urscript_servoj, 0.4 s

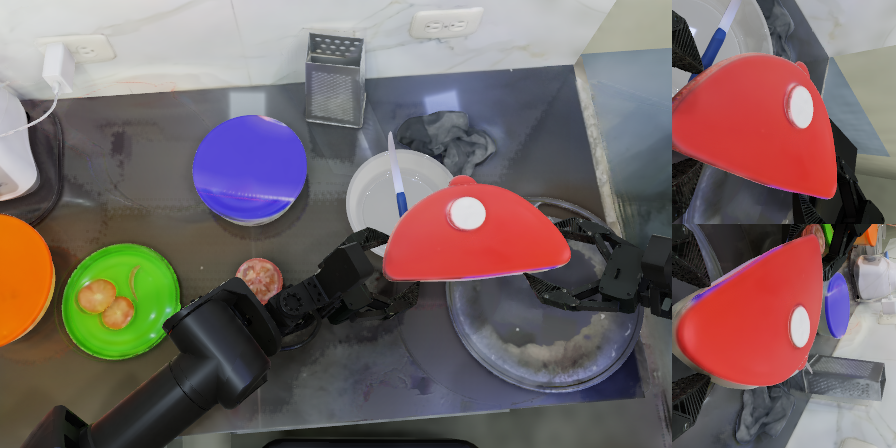R joints -25 -72 56 -99 -50 -7 30, 442 -205 87, 41 78 -47, 89 -46 1, 76. L joints -17 42 -41 -121 33 39 -11, 427 -14 81, 45 -73 -52, -86 -52 -2, 74. Camera 185 90 1022, 30 0 -95, 1 -100 0
servoj([-0.4415, -1.2625, 0.9843, -1.7305, -0.8678, -0.1209, 0.5214]) # right
rq_move(49) # right
servoj([-0.2893, 0.7319, -0.7159, -2.1164, 0.5682, 0.6827, -0.1874]) # left
rq_move(55) # left

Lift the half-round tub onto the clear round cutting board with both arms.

servoj([-0.3188, -1.3642, 0.9866, -1.5334, -0.9401, -0.3964, 0.6724]) # right
rq_move(66) # right
servoj([-0.3567, 0.4847, -0.8734, -2.0602, 0.4891, 0.7866, -0.0781]) # left
rq_move(72) # left
